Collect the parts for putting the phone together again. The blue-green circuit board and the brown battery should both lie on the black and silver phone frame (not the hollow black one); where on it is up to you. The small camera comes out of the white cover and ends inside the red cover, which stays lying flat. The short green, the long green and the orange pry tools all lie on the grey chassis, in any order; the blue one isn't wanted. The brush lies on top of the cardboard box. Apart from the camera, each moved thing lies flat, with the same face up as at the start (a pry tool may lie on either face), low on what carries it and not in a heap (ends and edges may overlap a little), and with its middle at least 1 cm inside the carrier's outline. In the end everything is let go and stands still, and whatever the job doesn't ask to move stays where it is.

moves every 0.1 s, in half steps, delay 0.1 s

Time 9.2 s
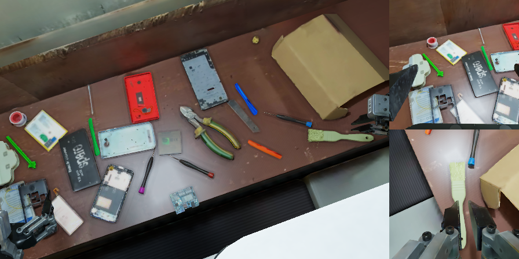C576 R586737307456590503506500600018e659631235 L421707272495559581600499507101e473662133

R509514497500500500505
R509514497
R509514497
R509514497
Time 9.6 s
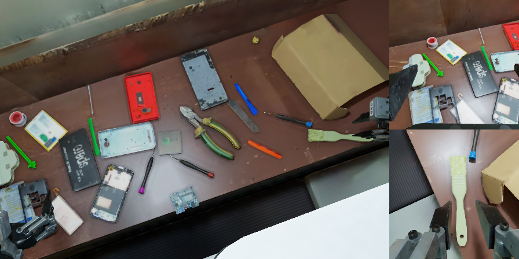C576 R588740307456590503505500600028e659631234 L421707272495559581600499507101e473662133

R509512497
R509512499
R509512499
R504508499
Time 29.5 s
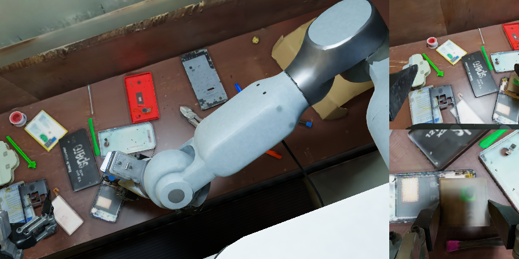C576 R459752283459590514533500594053e563658321 L421707272495559581600499507101e473662133

R486508491
R488508490
R490506493
R491504495
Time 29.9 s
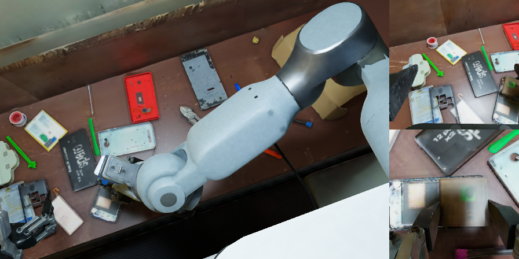C576 R456753281459590514532500595053e559659320 L421707272495559581600499507101e473662133

R495508496
R497512497
R499510498
R499506496
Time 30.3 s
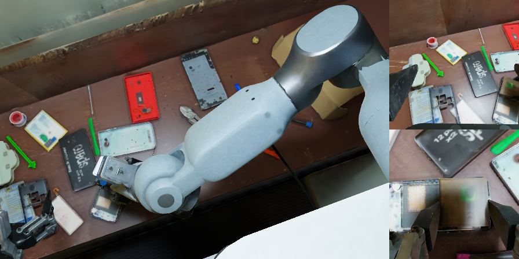C576 R455754281459590514532500595053e559660319 L421707272495559581600499507101e473662133

R499504496
R499504496500498500514
R501502496500498500509
R501502498500500500507e505508497
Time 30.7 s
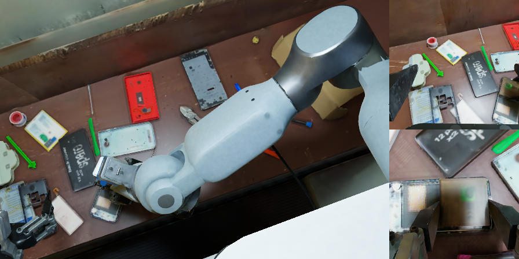C576 R455755281458590514532500595058e559660319 L421707272495559581600499507101e473662133

Re505508497
hold
hold
hold
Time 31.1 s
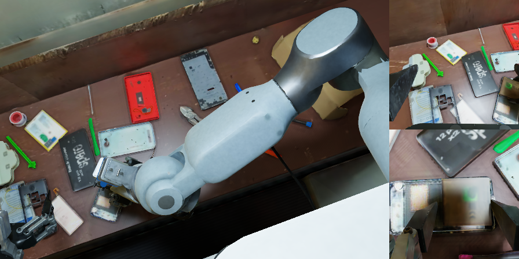C576 R455755281458590514532500595061e559661319 L421707272495559581600499507101e473662133

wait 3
R504472501
R506444502
R524440505
R548452508499502502500
R562466511
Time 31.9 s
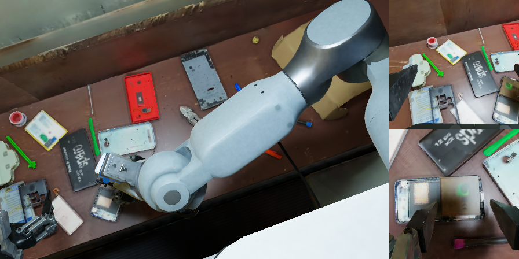C576 R460747282459590514533500595061e563658321 L421707272495559581600499507101e473662133

R559476506499502502463
R564488509499502502463
R572496510500502500473
R544496505500502500491
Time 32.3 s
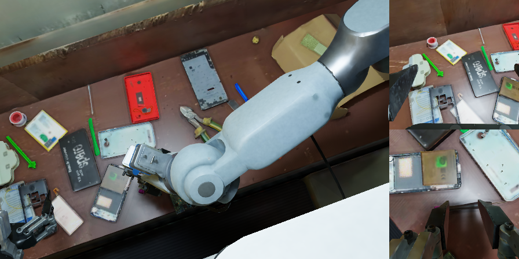C576 R473744285459590515535500594030e576654324 L421707272495559581600499507101e473662133

R544496501
R556494507499502502500
R574498512
R543496503
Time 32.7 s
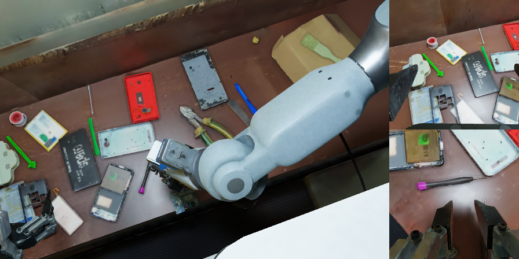C576 R482744287460590516536500593026e586652324 L421707272495559581600499507101e473662133

R543496503500502500500
R556494509
R574498512500504500500
R544498505
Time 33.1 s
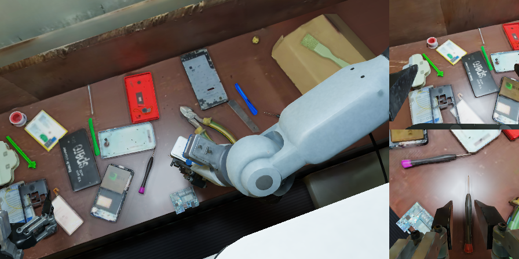C576 R495744289460590517538500593026e599648323 L421707272495559581600499507101e473662133

R543498503
R554494508499502502500
R574498512
R543496503
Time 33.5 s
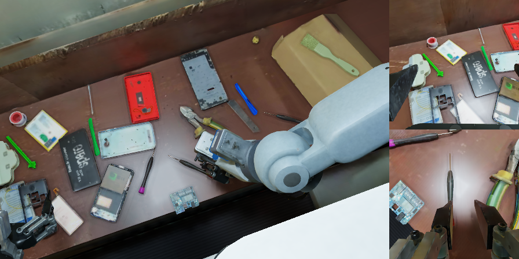C576 R507744291460590517539500592026e611643319 L421707272495559581600499507101e473662133

R544498505500504500500
R555494511
R574498512500504500500
R544498505
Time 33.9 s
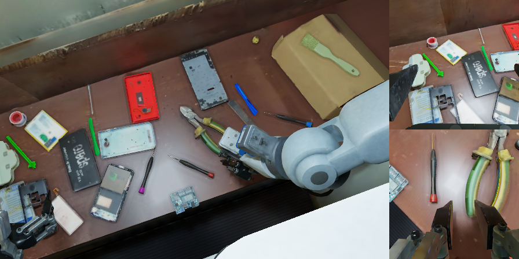C576 R518744293460590518541500591026e623637314 L421707272495559581600499507101e473662133

R542498505
R551494510499502502500
R565498514
R544498505500504500500
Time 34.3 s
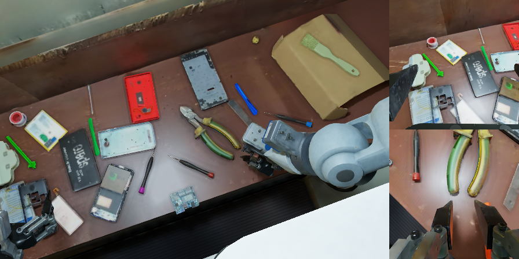C576 R527743295460590519543500591026e632632308 L421707272495559581600499507101e473662133

R536498505
R530496505
R529498507
R522498505
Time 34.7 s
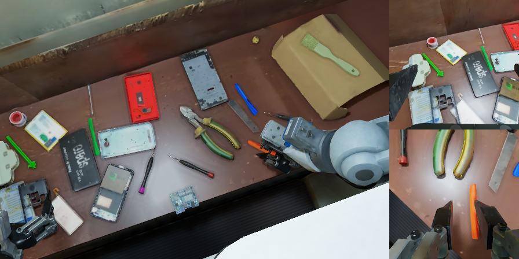C576 R537743297461590519544500590026e641627300 L421707272495559581600499507101e473662133

R518498503500502500500
R513498504
R510496503
R508496502
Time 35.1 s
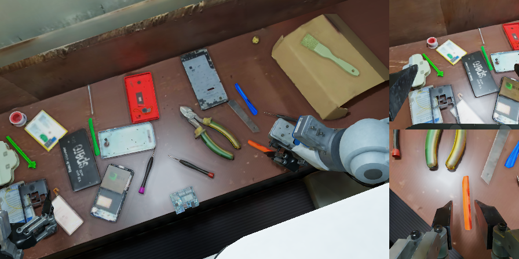C576 R541744297461590520545500589026e644625296 L421707272495559581600499507101e473662133

R508498502
R508498500
R508498502
R504498501
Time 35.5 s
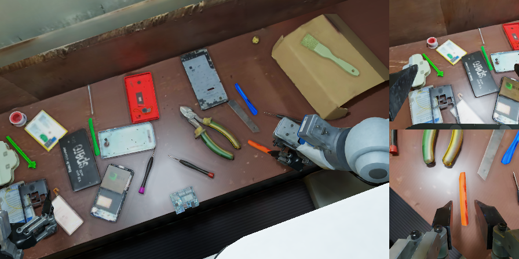C576 R543743298461590520545500589026e646624293 L421707272495559581600499507101e473662133

hold
hold
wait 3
R491518503
R485538508
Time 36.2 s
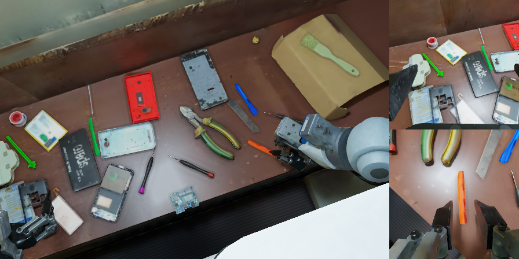C576 R543744298461590520545500589026e646624294 L421707272495559581600499507101e473662133

R488556507
R494562506
R499548502
R502530501
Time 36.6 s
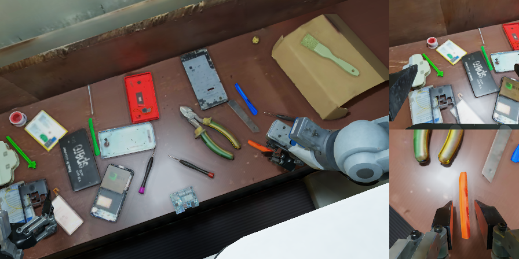C576 R540752299460590520545500589026e640629300 L421707272495559581600499507101e473662133

R500516500
R498510499e501512496
R498506501e504508495
R502504501
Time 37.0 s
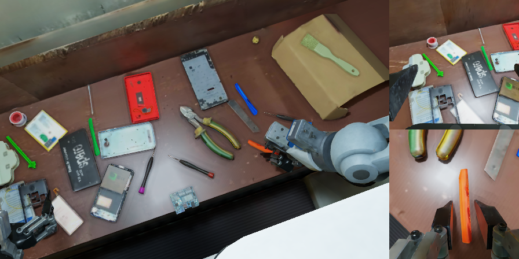C576 R540756299460590520545500589026e638631302 L421707272495559581600499507101e473662133

R504504501499500498480
R504504499499500498480
R506504502501502498487
hold
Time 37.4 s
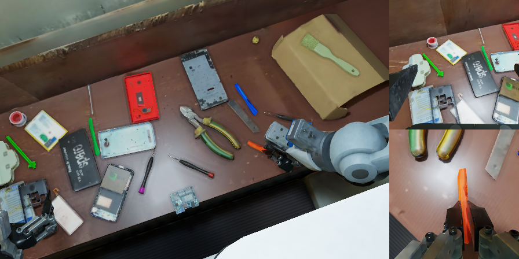C576 R540756299461590519545500589008e639632301 L421707272495559581600499507101e473662133

hold
hold
R502484501
R502466501
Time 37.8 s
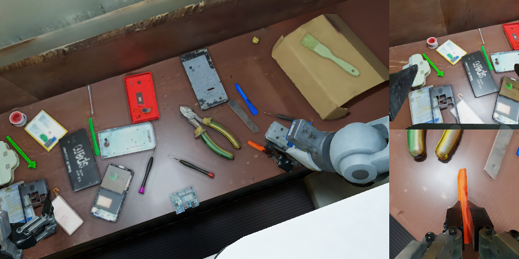C576 R541756299461590520545500589008e639631301 L421707272495559581600499507101e473662133

R495442503
R489428501
R489448501
R489476501e511494485
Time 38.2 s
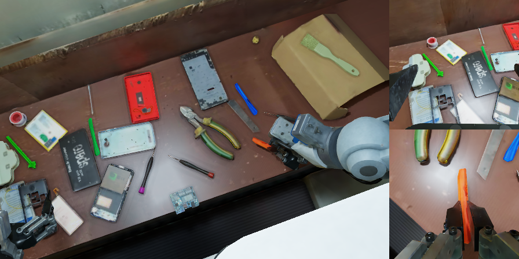C576 R542747299463591519545500589008e643627297 L421707272495559581600499507101e473662133

R494492500
R494496500
R494496500
R496496499
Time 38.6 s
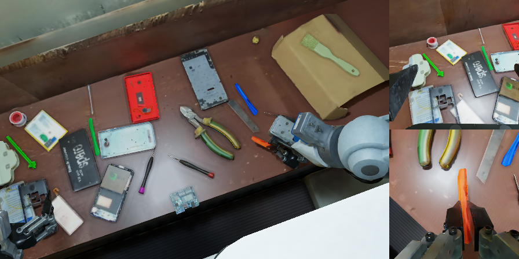C576 R541746299462590520546500589008e644627295 L421707272495559581600499507101e473662133

R496496499
R496496501
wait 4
R486500519500510500500
R469500539500520500500
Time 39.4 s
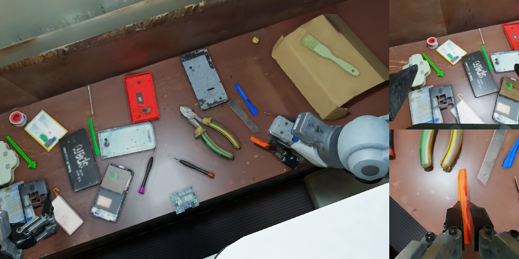C576 R540745299461590520545500589008e644627295 L421707272495559581600499507101e473662133

R455500551501526502500
R453502557502530501500
R461502545500524500500
R459500546500522500500e463538526
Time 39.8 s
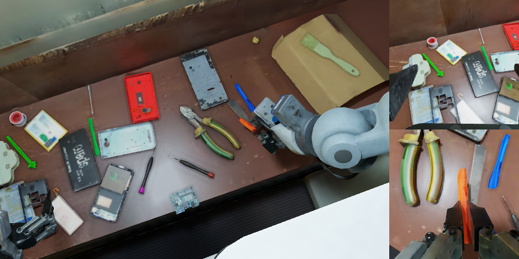C576 R532745309466590527563500578008e636633304 L421707272495559581600499507101e473662133

R458502554500528500500e459544525
R458502548501524502500
R460502548502524501500
R459504552501528498500
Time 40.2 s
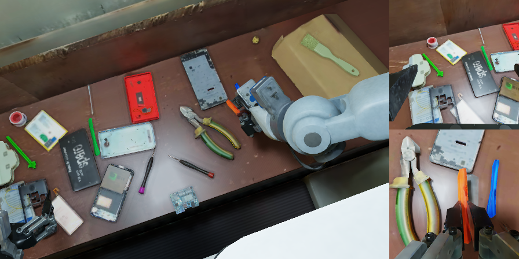C576 R525745319472590533576500565008e627640310 L421707272495559581600499507101e473662133

R458500548502524501500
R460500548502524501500e455538516
R459504552500530500500e450542514
R458502548499526502500
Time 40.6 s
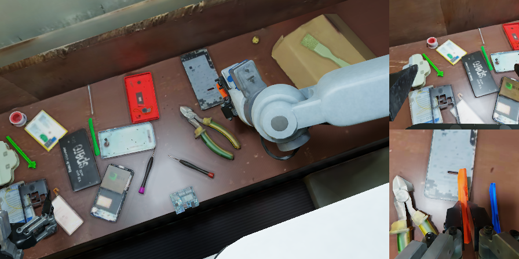C576 R517745329479590538587500549008e617646315 L421707272495559581600499507101e473662133

R465504546500528500500
R470506543500530500500
R472504531500522500500
R485518521500512500500
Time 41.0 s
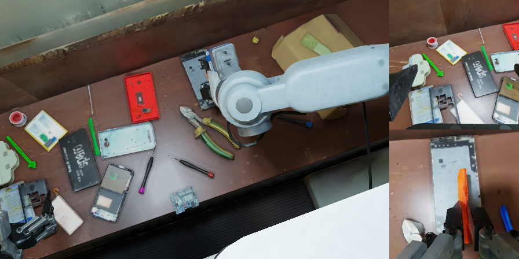C576 R509745337486590541595500531008e607652318 L421707272495559581600499507101e473662133

R490528512
R496530507
R496526505
R497522503
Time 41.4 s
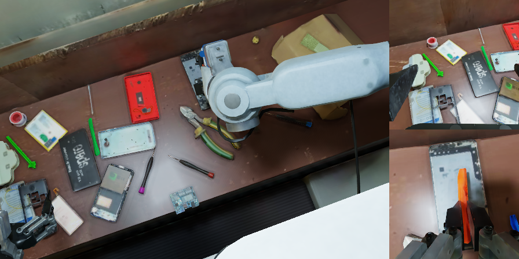C576 R507749340487590542596501528008e603654318 L421707272495559581600499507101e473662133

R499518504
R499516502
R499516502
R498516499501502498500
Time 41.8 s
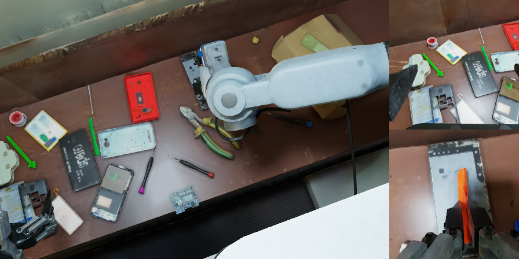C576 R507752341487590542596501528008e602655318 L421707272495559581600499507101e473662133

R498516501
R498512499
R502508499498500499510
R501504496498498499510
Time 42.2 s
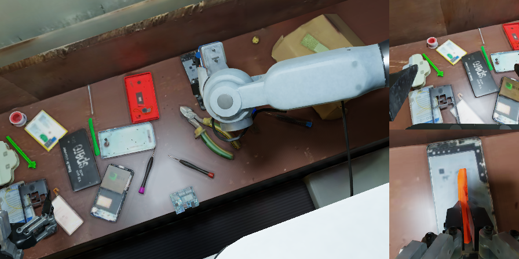C576 R506754342488590542596500526009e601656318 L421707272495559581600499507101e473662133

R502504499500498500508
R504502501
R504502499
R501502496
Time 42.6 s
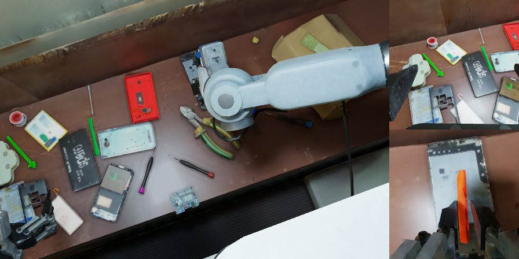C576 R506754342488590542596500527017e601656318 L421707272495559581600499507101e473662133

hold
hold
hold
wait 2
R504472501 L493514508494492498460
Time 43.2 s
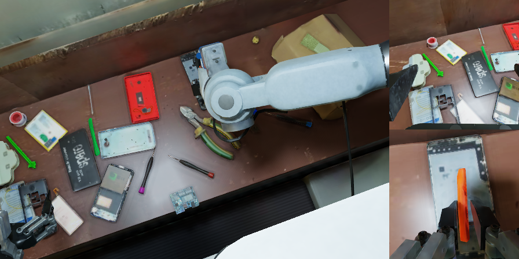C576 R506754341488590542596500527017e601656318 L421707272495559581600499507101e472662134

R508442502 L486528517487486494460
R500448506 L497516518493492496460e463506505
R519458508 L494514521493490496460e458504506
R546462506504500501500 L491532516485486493460
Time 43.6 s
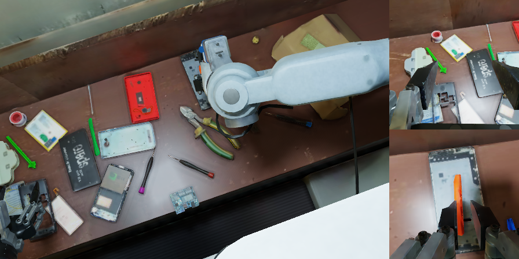C576 R508747341488590542596500527017e604653318 L418711274490564576599497515055e467664136

R559454512506502502500 L492532527487484494471
R532468504 L497524516490492497486
R538478505504500501523 L499530510489492496495e405462509
R554478508504498501523 L488534513485484493500e390466525
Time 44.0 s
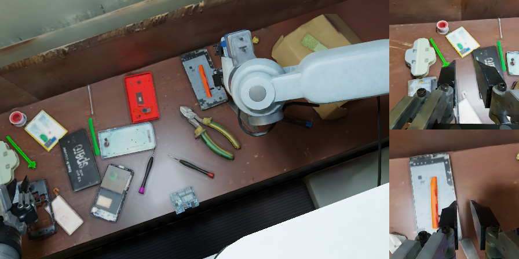C576 R518740343488589544596500526020e615647316 L416716278485570570597495525021e450661137

R572480512504500501517 L490540518483486495500
R546484506504500501505 L493526515489492496500
R547486504504498501500 L493526515491490495500e440498538
R556482507504498501500 L486532517487484494500e432504550
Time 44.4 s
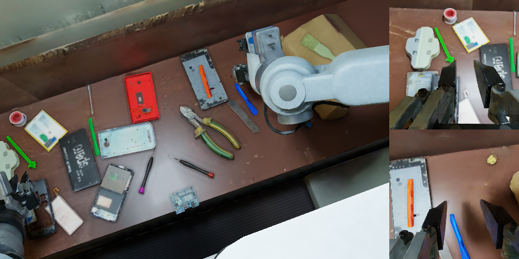C576 R529737344487587547596500527039e626642310 L414722280482577561593494536020e433658144

R574480510504500499500 L485536521485484495500
R544484505e545486462 L490522518490490497500
R547486504504500501500e545486457 L492524519491490495500e452504548
R556484507 L486532519487484494500e444506560
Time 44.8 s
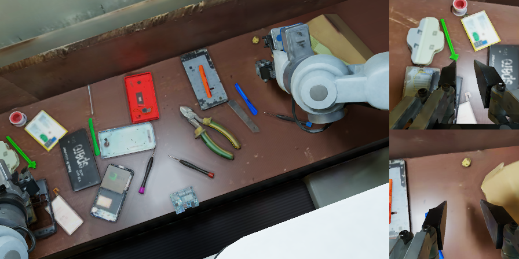C576 R541734346486586549596500527039e636637302 L412728283479583552589494546020e424662153

R574482510504502501500 L481536521485484495500
R548484508 L490524518490490497500
R545488503504500501500 L488522519490488497500e465504554
R547488504 L488528517487486494500e457498560
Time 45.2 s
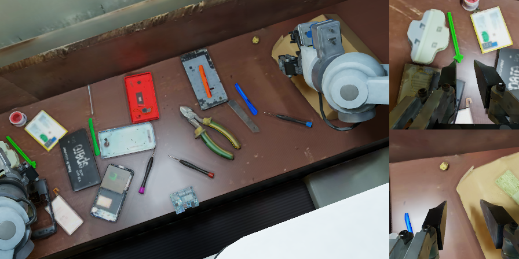C576 R552731348485584552596500527039e645631293 L409734287477587543583495555020e417665164

R555490504502500499500 L481526519489488496500
R541490504 L489522515490488497500
R527494500 L495516511494492498500e472490535
R513496500 L494516513495494496500e464476535
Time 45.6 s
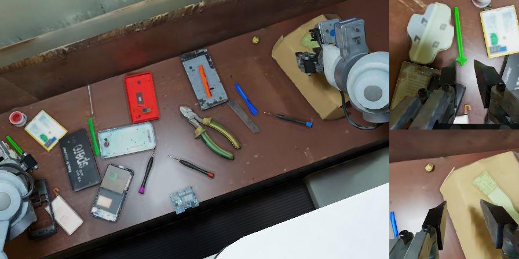C576 R561729349485583553596500527039e650625286 L407738289476591534578497563020e412667174

L489518509492494498500
L491516510492492498500
L496514507494492498500e478488531
L494512506496494499500e470474529
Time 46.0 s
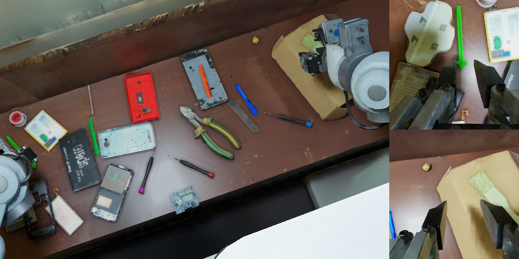C576 R562729349485583553596500527039e651624285 L406741291476593529575498567020e408666180

L493510504494496498500
L496510505494496498500
L494510506496496499500e482486526
L498510506e475472521
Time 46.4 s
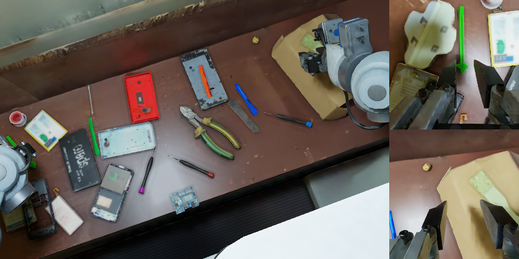C576 R562728349485583553596500527039e651624285 L405743292476594525572500569020e406665184

L493504502
hold
hold
hold
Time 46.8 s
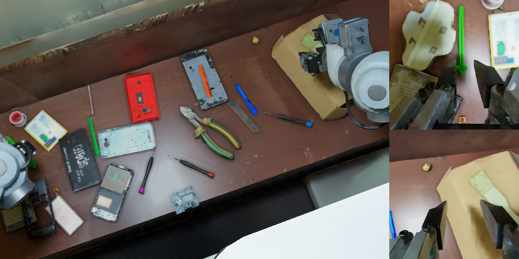C576 R562728349485583553596500527039e651624285 L405744293477594524572500570020e403662187

L494520505
L489538509
L490556505
L493562504e501510517
L496548499e495500515
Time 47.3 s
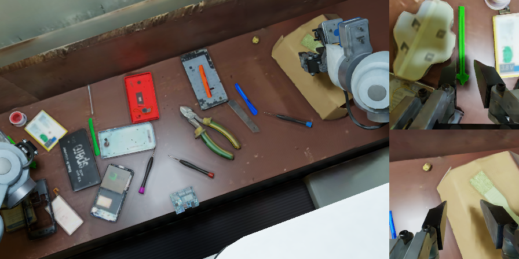C576 R562728349485583553596500527039e651624285 L403751295477594525572499570020e404664188

L494528498
L496512501
L500508500
L500506500
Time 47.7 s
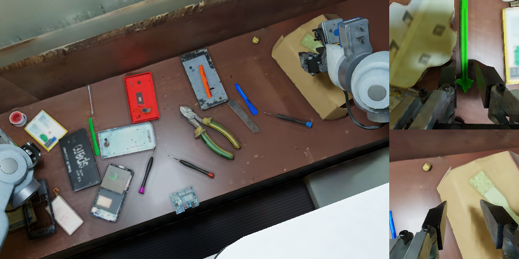C576 R562728349485583553596500527039e651624285 L402757295477594524572500570020e403664190

L501506498e489488509
L501506498498498499487e489488509
L501506496498498499487
L500506494498500501491
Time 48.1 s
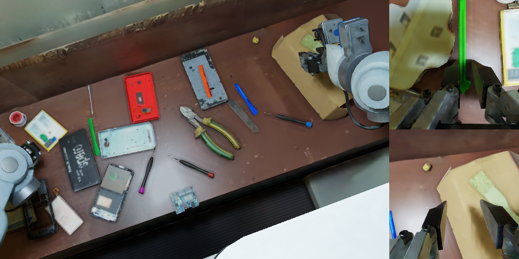C576 R562728349485583553596500527039e651624285 L403757295477594524571500570011e402663191

L501504496
L501504496
L501504496
L501484496500500500506
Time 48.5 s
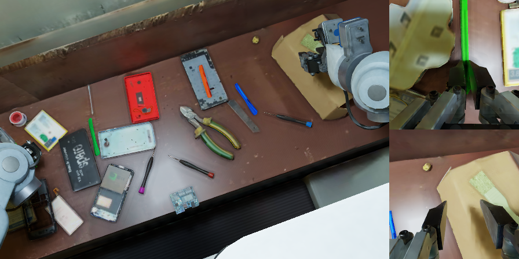C576 R562728349485583553596500527039e651624285 L402757295476594524571500570007e402663191

L501462496
L499434504
L499416510
L498440514
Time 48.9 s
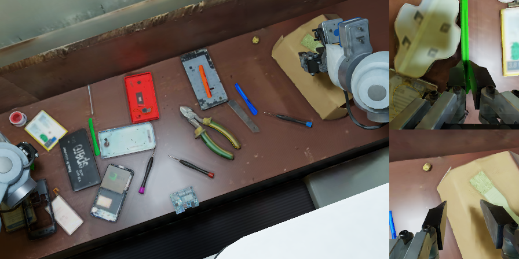C576 R562728349485583553596500527039e651624285 L403750293477595522571501570007e401659190

L500472515
L502492507
L502492507
L502492507
L500494506
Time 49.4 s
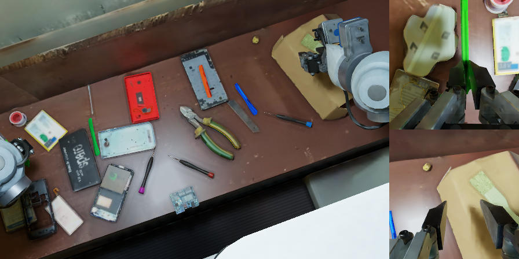C576 R562728349485583553596500527039e651624285 L403745294476594523571501570007e399657190

L501496504
hold
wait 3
L528500511500504500500
L556500521500508500500
